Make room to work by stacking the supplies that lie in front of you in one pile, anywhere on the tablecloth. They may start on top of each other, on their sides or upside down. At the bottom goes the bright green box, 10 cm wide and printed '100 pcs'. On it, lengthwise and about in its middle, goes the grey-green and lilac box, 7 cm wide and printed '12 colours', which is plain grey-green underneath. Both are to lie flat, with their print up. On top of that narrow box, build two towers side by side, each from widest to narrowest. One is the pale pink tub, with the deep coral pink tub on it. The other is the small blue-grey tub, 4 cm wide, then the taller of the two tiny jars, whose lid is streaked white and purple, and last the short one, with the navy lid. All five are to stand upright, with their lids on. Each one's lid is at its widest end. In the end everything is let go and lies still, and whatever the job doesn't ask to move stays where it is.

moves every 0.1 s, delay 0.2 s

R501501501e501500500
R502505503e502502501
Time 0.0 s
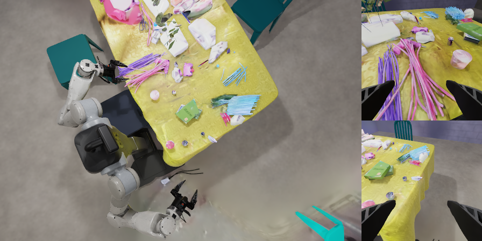C584 R515794188550557565579501438083e416796148 L413826362580559509513497401083e334802283

R504510507499499501500e504504502
R506515511498498501500e508505502
R508519516497497501500e510506503
R508522520497496501500e512508504
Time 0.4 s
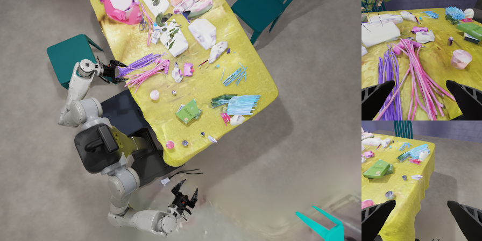C584 R517799191548560564579501439083e418798149 L413826362580559509513497401083e334802283

R509525524496495501500e514509505
R509528528495494501500e516510506
R508529533494493500500e517510507
R508529537493492499500e518510508
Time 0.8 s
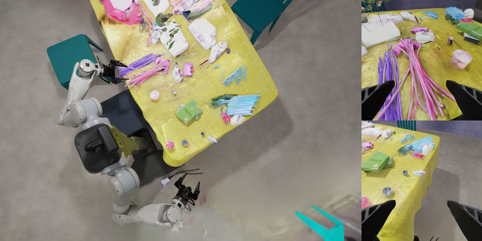C584 R520811201543565562583497445083e423802151 L413826362580559509513497401083e334802283

R506529540493490498500e520510509
R505528543492489497500e521510510
R503527546491489497500e522509510
R501525549491488495500e523508510
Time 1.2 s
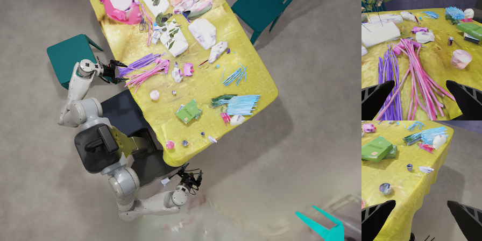C584 R523823217538571559589488457083e431805155 L413826362580559509513497401083e334802283

R499523550490487493500e522508511
R496520550489486492500e523507512
R494516551490485491500e523506512
R492514550490484489500e522505512
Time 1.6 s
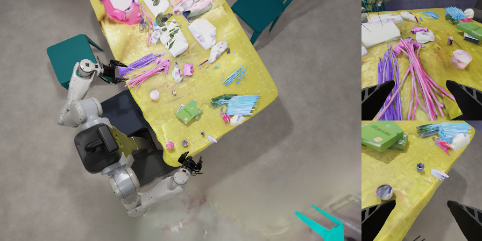C584 R522833236536576554593473477083e439808159 L413826362580559509513497401083e334802283

R491512548490484487500e522503511
R489509547490484487500e521502511
R487507545491484486500e521502511
R485504543492484485500e520501510
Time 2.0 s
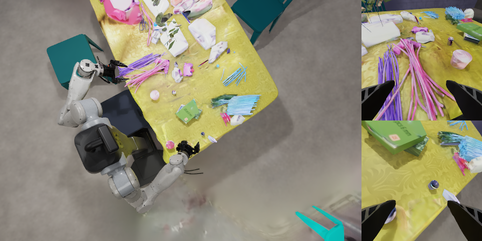C584 R520837253538578550590456499083e447810163 L413826362580559509513497401083e334802283

R483503539492485485500e519500510
R483501537493485485500e519499510
R482500534493485486500e518499509
R482499530494486486500e516498508
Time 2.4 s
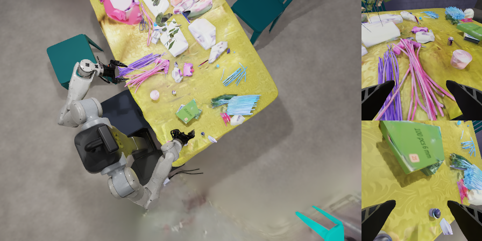C584 R513838271545573551573437526083e455810168 L413826362580559509513497401083e334802283

R483499527495487487500e514498507
R483499523496488488500e512498506
R485499519497490490500e511497504
R486499515497492491500e509497504
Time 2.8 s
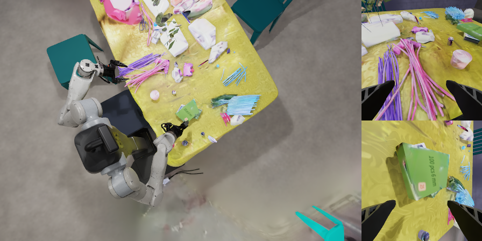C584 R506838280549568554556428541083e460809171 L413826362580559509513497401083e334802283

R490499512498493492500e507498503
R492500508499495495500e505498501
R496500504499497497500e503499501
Re502499500
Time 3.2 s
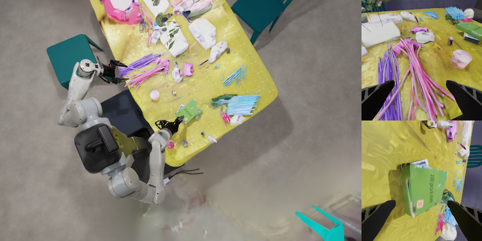C584 R501837285550565558544424548083e462809172 L413826362580559509513497401083e334802283

hold
hold
hold
hold
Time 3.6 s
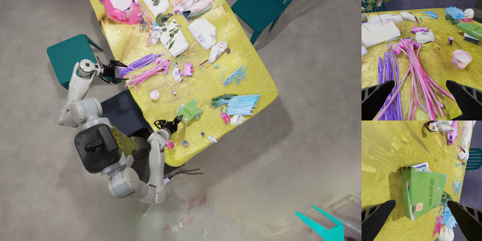C584 R501837286550564558542423548083e462809172 L413826362580559509513497401083e334802283

R501506499502500499489
R501512498503501497489
R499513496501501498493
R498512499502500498488
R500513500504500497489
R499515499503500498494
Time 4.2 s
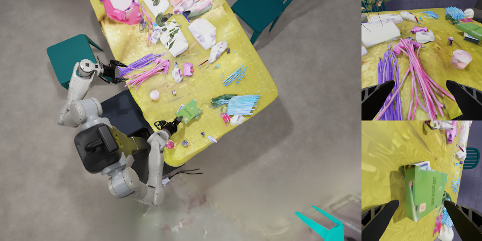C584 R502840286554558561538419544068e460809170 L413826362580559509513497401083e334802283

R501514501503500497493
R503513504505500496493
R500511503503500498500
R502508504502500499500
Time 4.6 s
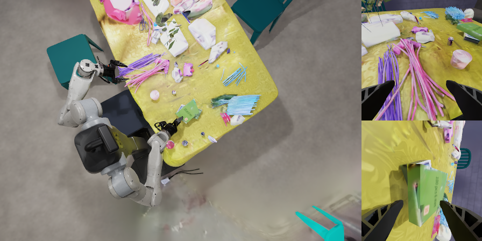C584 R503845287557551565533414538057e456810169 L413826362580559509513497401083e334802283

R506505509503500498500
R508506510
R509504511501500499500
R506500507
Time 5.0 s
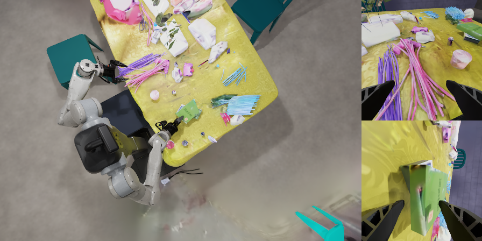C584 R506848290558548566531412536056e455811171 L413826362580559509513497401083e334802283

R504501506
R505501508
R503499506503500498488
R500498502505500496488
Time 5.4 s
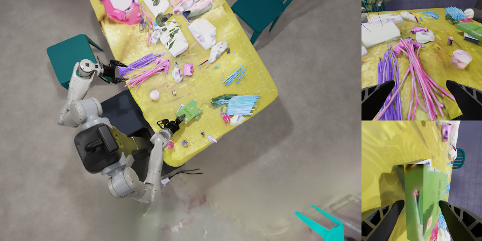C584 R508848293559546567530411535054e455812173 L413826362580559509513497401083e334802283

R497498499504500494488
R497494499504500491493
R497492500504499490492
R497493500504499491495
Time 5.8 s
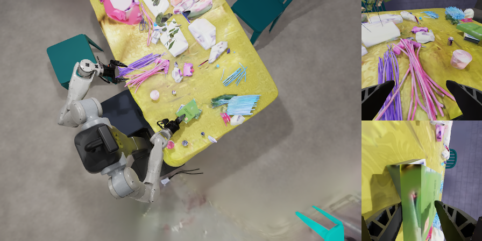C584 R508845293563535569521407529040e453813172 L413826362580559509513497401083e334802283

R497494499504499491493
R497495499505498491495
R498499499503499495479
R499502499500500499481
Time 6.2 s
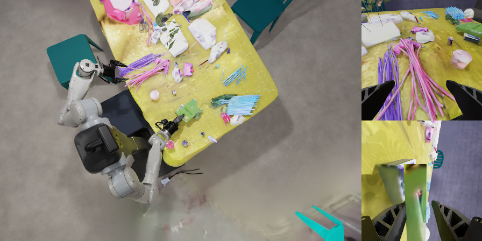C584 R507841293565521573506403522032e451813171 L413826362580559509513497401083e334802283

R499500500500500500489
R499499500500500500491
R499499501500500500491
R499499501500500500491
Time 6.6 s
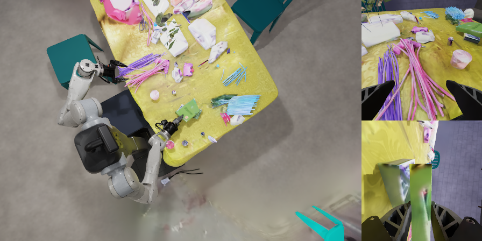C584 R507842293566520573506403522022e451813171 L413826362580559509513497401083e334802283

R500496500
R500493500
R497487500502500499490
R494481501504500498490
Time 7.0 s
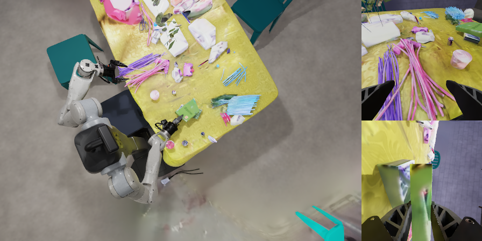C584 R507841293565520573506403522021e451813171 L413826362580559509513497401083e334802283

R489480502505500498490
R486481502505500499490
R489487501503500500490
R494490501
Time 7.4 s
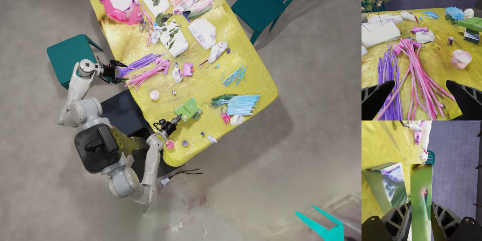C584 R503833293566515574504401516021e450813170 L413826362580559509513497401083e334802283

R498495501
R499498500
hold
hold
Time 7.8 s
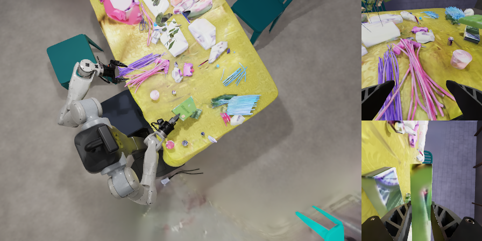C584 R501832293566514574504401515021e449812168 L413826362580559509513497401083e334802283

R481504504501493501490e499497494
R438515510504480504490e497492483
R404522507507472509490e494488475
R417518499506478510490e495489479
R462508497502491506490e498495490
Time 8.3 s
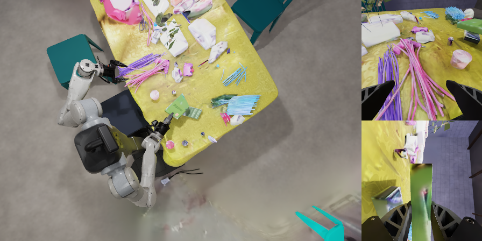C584 R475837296542512590508401509021e448810164 L413826362580559509513497401083e334802283

R492502499
hold
hold
hold
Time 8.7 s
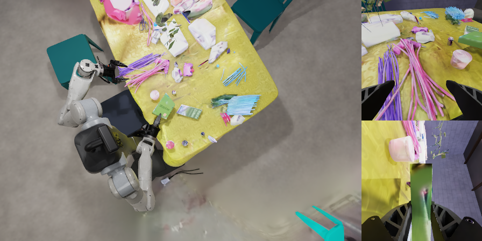C584 R470838295537512592511401509021e448808161 L413826362580559509513497401083e334802283

R501504501497500503490
R502507501495500506490
R504506502495500506490
R504506503496500506490
R504506503496500506490
R503505503496500505490
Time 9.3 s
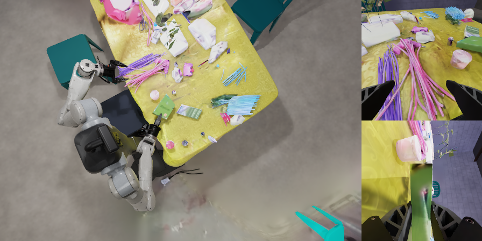C584 R470842296536523591520404517021e448808162 L413826362580559509513497401083e334802283

R503502504497500504490
R503502504498500504490
R502501503
R501501502499500501490
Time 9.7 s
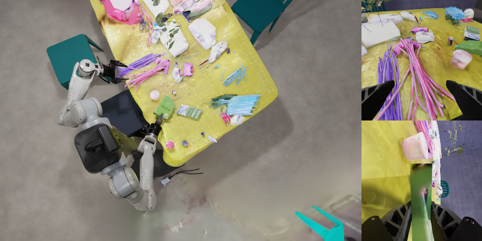C584 R471845296534531589527406522021e449809162 L413826362580559509513497401083e334802283

R501501502499500501514
R501500501500500501510
R501500501500500500506
hold
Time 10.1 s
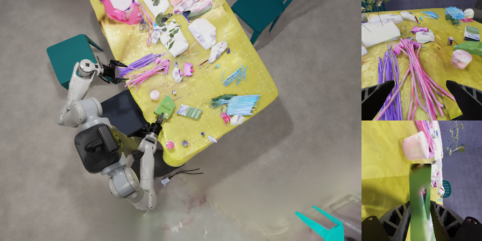C584 R471845297533532589528407523031e450809163 L413826362580559509513497401083e334802283

hold
hold
R499501500497499499507
R498503499494499498507
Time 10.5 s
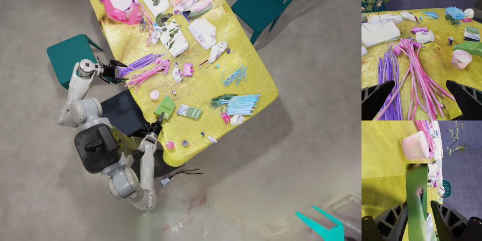C584 R472845297533533588528407524032e450809163 L413826362580559509513497401083e334802283

R498504499492498499511
R497506498490498500508
R498504498489498500511
R497504498487498501508
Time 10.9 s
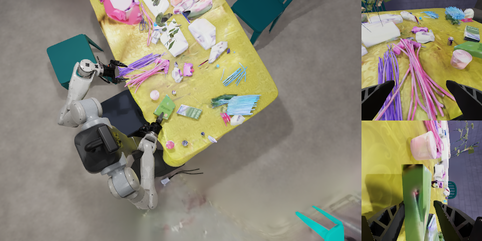C584 R471848296532543585526410535044e452809165 L413826362580559509513497401083e334802283

R499502499486498502508
R498500500486498503505
R498497497493499502500
R497496494
